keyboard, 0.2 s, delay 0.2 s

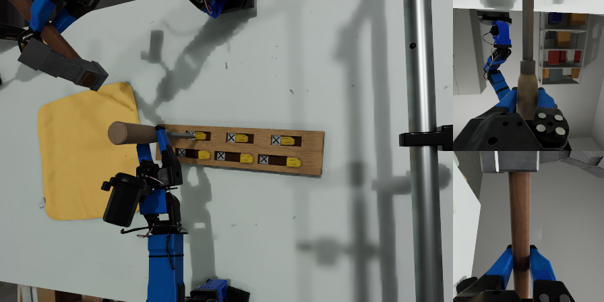R -402 331 164, -70 -2 -71, 1 -100 2, 16. L -341 494 18, -14 3 99, -99 1 -14, 29. Camera 699, -38 93 -1, 93 38 0

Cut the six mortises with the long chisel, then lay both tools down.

R> x16 L> a5 f2 q1 x29
